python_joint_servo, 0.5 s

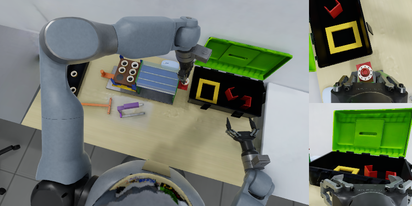R joints -93 76 59 117 18 -12 -35, 419 -331 117, 93 27 -26, 28 -96 0, 103. L joints 122 81 -80 -76 -63 27 57, 510 -41 188, -4 -17 -98, -97 26 0, 34. Camera 124 8 948, 30 8 -95, 25 -97 0
right.servo_j([-1.627, 1.329, 1.027, 2.038, 0.320, -0.207, -0.606])
right.gripper.move(0.103)
left.servo_j([2.135, 1.413, -1.396, -1.328, -1.093, 0.470, 0.997])
left.gripper.move(0.034)

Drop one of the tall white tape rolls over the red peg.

left.servo_j([2.148, 1.415, -1.392, -1.331, -1.090, 0.468, 0.982])
left.gripper.move(0.000)
